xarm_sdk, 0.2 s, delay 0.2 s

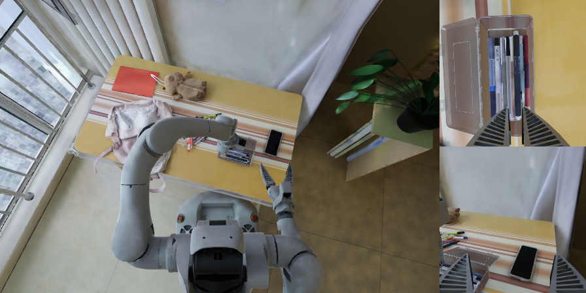R 335 -265 198, 93 -1 -38, 0 -100 1, 119. L 449 -43 60, 0 -2 -100, -96 30 0, 18. Camera 52 2 1277, 33 -1 -94, -1 -100 1
right.set_servo_cartesian([334.6, -265.3, 197.7, 179.0, -67.8, 0.7])
right.set_gripper_position(840)
left.set_servo_cartesian([448.9, -42.5, 60.1, -179.9, -0.9, -107.2])
left.set_gripper_position(129)

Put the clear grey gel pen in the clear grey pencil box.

left.set_servo_cartesian([449.2, -40.9, 78.4, -179.9, -0.9, -107.0])
left.set_gripper_position(130)
